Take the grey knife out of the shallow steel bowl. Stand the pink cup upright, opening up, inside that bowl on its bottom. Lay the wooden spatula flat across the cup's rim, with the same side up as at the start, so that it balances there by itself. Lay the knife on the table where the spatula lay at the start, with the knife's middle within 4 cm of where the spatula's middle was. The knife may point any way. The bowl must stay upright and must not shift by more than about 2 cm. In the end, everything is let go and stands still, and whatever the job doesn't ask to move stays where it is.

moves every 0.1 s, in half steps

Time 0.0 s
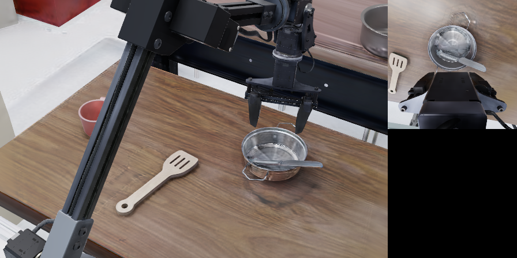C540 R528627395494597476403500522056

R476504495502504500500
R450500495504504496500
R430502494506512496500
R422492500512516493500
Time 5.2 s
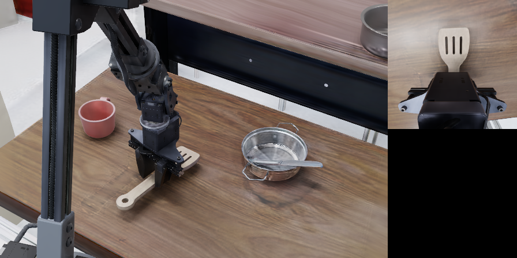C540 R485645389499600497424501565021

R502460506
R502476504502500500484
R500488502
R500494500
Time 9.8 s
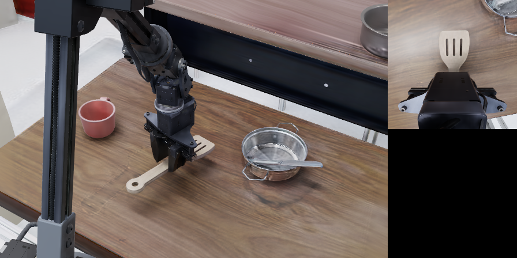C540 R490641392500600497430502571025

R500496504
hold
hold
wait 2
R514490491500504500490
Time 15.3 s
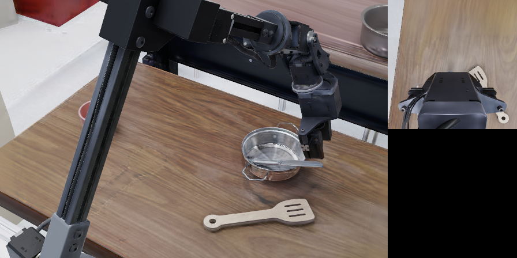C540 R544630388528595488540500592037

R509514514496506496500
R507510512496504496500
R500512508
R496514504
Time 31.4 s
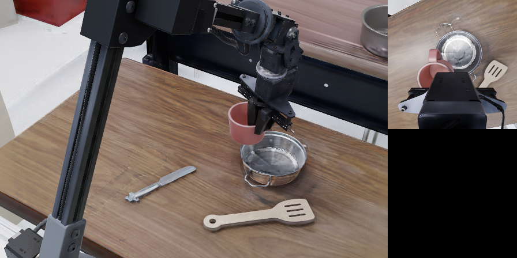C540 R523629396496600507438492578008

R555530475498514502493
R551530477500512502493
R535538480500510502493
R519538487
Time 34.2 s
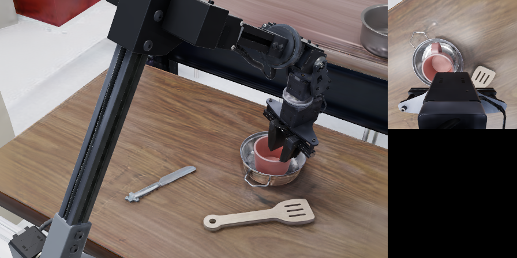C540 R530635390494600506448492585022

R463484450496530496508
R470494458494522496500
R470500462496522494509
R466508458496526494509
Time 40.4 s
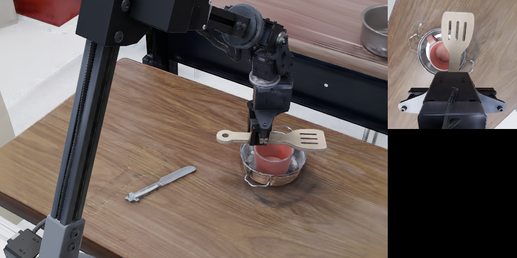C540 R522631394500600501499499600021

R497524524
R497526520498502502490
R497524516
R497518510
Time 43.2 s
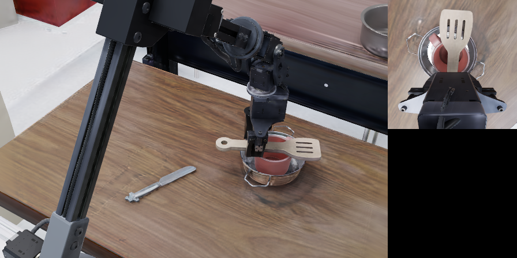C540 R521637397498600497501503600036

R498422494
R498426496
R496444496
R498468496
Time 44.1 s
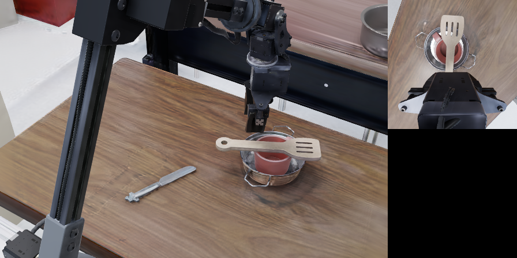C540 R521625396498600498501502600036

R500494500
R500496500
hold
hold
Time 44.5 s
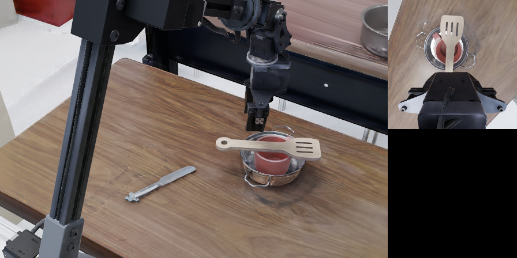C540 R521625396498600498501502600036

hold
hold
hold
hold
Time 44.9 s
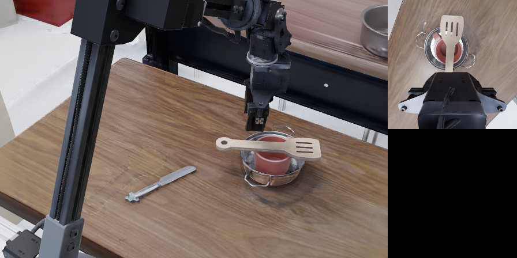C540 R521625396498600498501502600036

hold
hold
hold
hold
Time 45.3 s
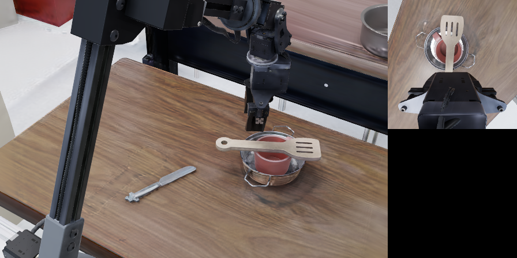C540 R521625396498600498501502600036

hold
hold
hold
hold
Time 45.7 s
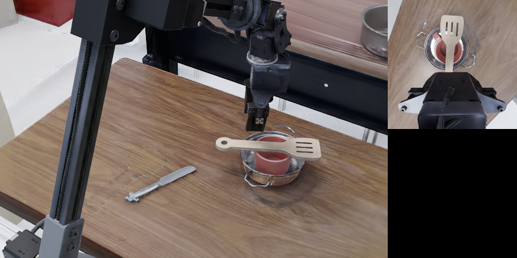C540 R521625396498600498501502600036

done
